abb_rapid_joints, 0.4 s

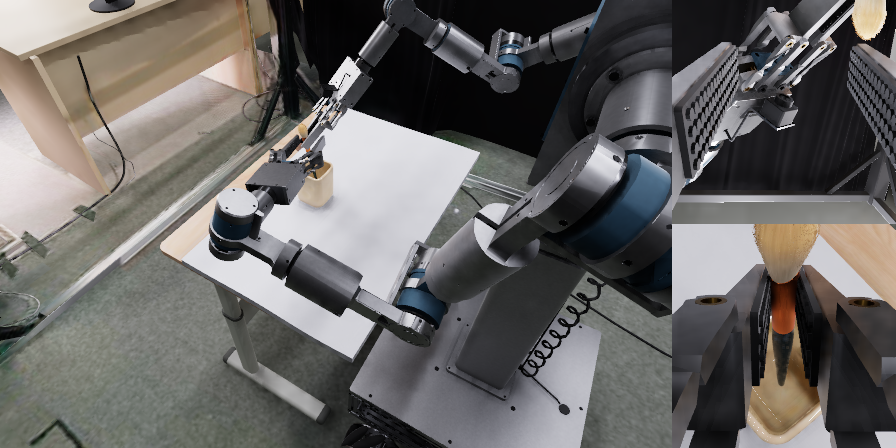R joints 144 -91 -112 -68 36 83 -23, 592 -5 222, 40 49 -77, 77 -64 0, 11. L joints -108 -99 84 -90 -70 86 -117, 529 74 293, 21 -97 -15, 96 24 -16, 51. Camera 87 703 856, 35 -58 -73, -86 -51 0
T_ROB_R: MoveAbsJ [144.0,-90.9,-111.8,-68.5,36.4,83.1,-23.3], vmax, fine, tool0;
T_ROB_R: g_MoveTo 10.9;
T_ROB_L: MoveAbsJ [-107.7,-98.8,84.0,-89.6,-69.8,86.3,-116.6], vmax, fine, tool0;
T_ROB_L: g_MoveTo 51.3;

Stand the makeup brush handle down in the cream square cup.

T_ROB_R: MoveAbsJ [142.2,-90.7,-112.6,-67.0,36.3,80.2,-24.5], vmax, fine, tool0;
T_ROB_R: g_MoveTo 0.0;
T_ROB_L: g_MoveTo 52.1;
